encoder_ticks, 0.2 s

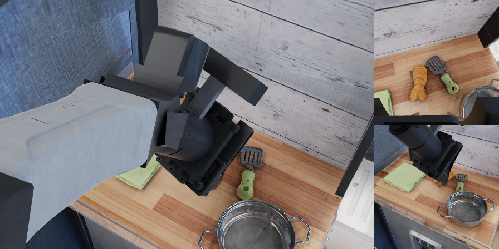R joints 9 79 42 -20 17 20, 298 14 57, 56 -20 -80, -28 -96 4, 43. Camera 0 -141 605, 52 31 -79, 52 -86 0
2154,2943,2523,1818,2237,2276,43

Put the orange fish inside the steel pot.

2191,2950,2549,1806,2272,2321,42
